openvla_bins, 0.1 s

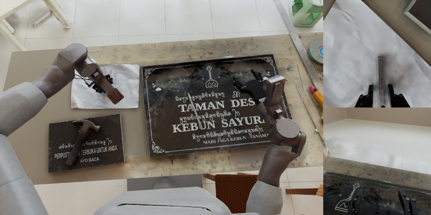R 324 -127 779, -29 -81 51, 95 -31 4, 70. L -248 -88 900, 2 26 96, -72 67 -16, 28. Camera 855, -2 -26 -96

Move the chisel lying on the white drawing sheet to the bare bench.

128 128 128 128 128 128 255 128 128 128 128 128 128 45
